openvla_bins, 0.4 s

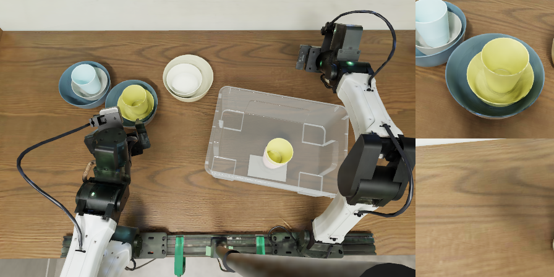R 326 -248 860, 2 -43 90, 100 7 2, 92. L -226 -30 737, -20 -61 76, 97 -23 8, 93. Camera 904, 1 -32 -95

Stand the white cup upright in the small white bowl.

195 139 147 133 137 141 254 154 163 115 148 122 132 254
